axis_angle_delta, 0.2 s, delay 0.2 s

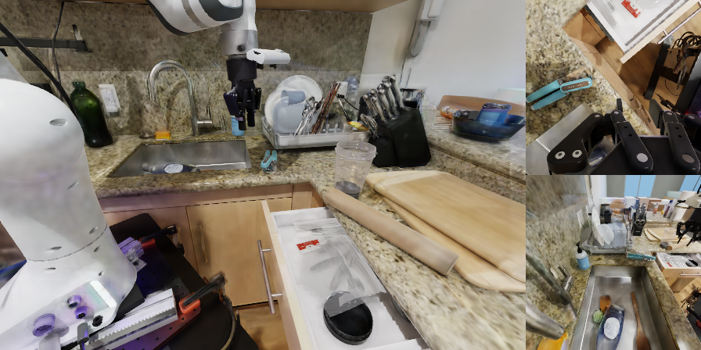R 428 28 359, 3 -6 -100, -97 -24 -1, 40. Camera 40 -432 508, 62 63 -46, 71 -70 0

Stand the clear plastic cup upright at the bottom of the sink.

position: 7.3 -12.9 3.1; rotation: 0.31 0.12 -0.94 9.0; gripper: 4.0
